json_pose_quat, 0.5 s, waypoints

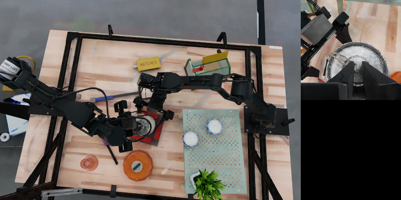R -63 44 78, -81 29 -50, -33 -94 -2, 79. L -98 77 192, 16 -68 -71, -97 -23 0, 9. Camera -200 25 1005, 25 2 -97, 9 -100 1
{"right": {"position": [-0.063, 0.044, 0.078], "rotation": [0.091, -0.855, 0.142, 0.490], "gripper": 0.079}, "left": {"position": [-0.098, 0.077, 0.192], "rotation": [0.237, 0.727, -0.572, 0.298], "gripper": 0.009}}

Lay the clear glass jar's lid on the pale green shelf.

{"right": {"position": [-0.051, 0.039, 0.138], "rotation": [0.091, -0.856, 0.142, 0.489], "gripper": 0.080}, "left": {"rotation": [0.236, 0.727, -0.572, 0.298], "gripper": 0.000}}
